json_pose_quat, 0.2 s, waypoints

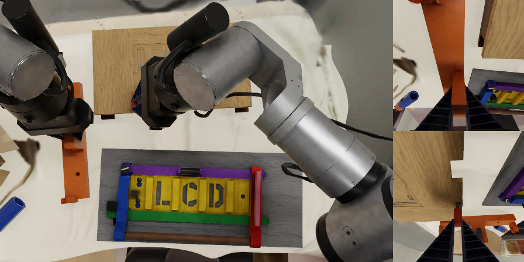R 419 101 77, -3 46 -89, -100 -5 1, 13. L 357 224 56, -25 -4 -97, 10 -100 1, 18. Camera 304 1 749, 10 -3 -100, 0 -100 3
{"right": {"position": [0.419, 0.101, 0.077], "rotation": [0.161, -0.702, 0.672, 0.173], "gripper": 0.013}, "left": {"position": [0.357, 0.224, 0.056], "rotation": [0.014, 0.991, 0.048, -0.127], "gripper": 0.018}}

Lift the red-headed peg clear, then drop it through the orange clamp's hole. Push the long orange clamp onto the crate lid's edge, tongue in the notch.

{"right": {"position": [0.419, 0.093, 0.107], "rotation": [0.160, -0.702, 0.672, 0.173], "gripper": 0.000}, "left": {"position": [0.358, 0.222, 0.104], "rotation": [0.014, 0.991, 0.047, -0.128], "gripper": 0.000}}
